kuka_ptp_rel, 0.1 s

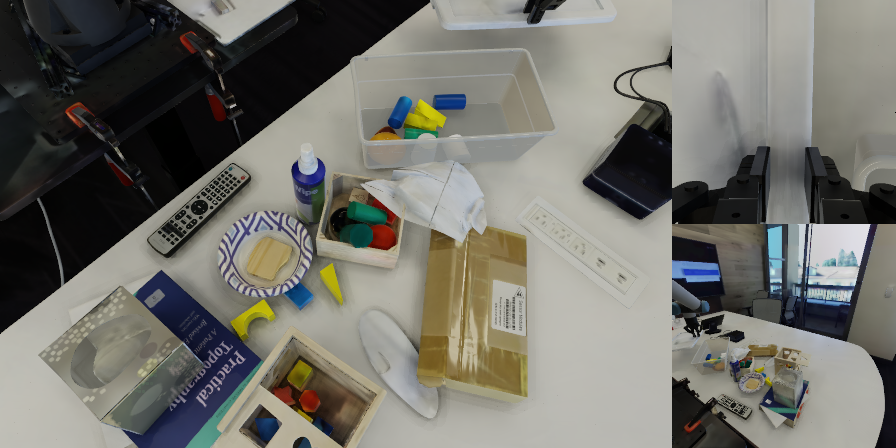R joints -143 -39 72 -124 -90 -10, 521 569 160, 0 1 -100, 73 -68 -1, 18. Camera 716 -191 670, -30 34 -89, 74 67 1

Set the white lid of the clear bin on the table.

GRIP(0.0)
